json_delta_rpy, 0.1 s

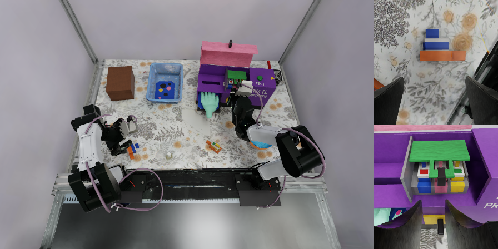R 393 -213 174, 99 -10 -6, -10 -100 -1, 27. L 158 308 99, 21 -45 -87, -91 -41 -1, 82. Camera -193 41 940, 47 -2 -88, -1 -100 2

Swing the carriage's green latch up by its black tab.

{"right": {"grip": 0.28}, "left": {"grip": 0.88}}
